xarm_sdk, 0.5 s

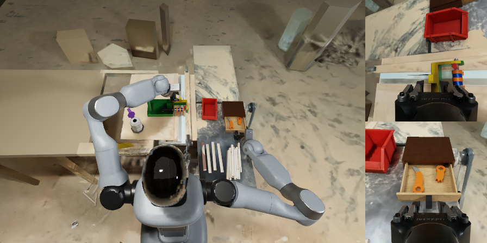R 445 -439 26, 69 -2 -72, -2 -100 0, 39. L 637 -42 175, 39 -34 -85, -91 -1 -42, 35. Camera -161 -40 1215, 51 -2 -86, -2 -100 2
right.set_servo_cartesian([445.1, -438.6, 25.7, 179.9, -43.8, -1.1])
right.set_gripper_position(325)
left.set_servo_cartesian([637.3, -41.6, 175.2, -154.0, -18.2, -98.0])
left.set_gripper_position(296)

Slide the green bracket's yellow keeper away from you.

right.set_servo_cartesian([445.0, -438.7, 25.6, 179.9, -43.9, -1.1])
right.set_gripper_position(334)
left.set_servo_cartesian([662.7, -46.7, 134.9, -153.8, -18.1, -98.1])
left.set_gripper_position(304)
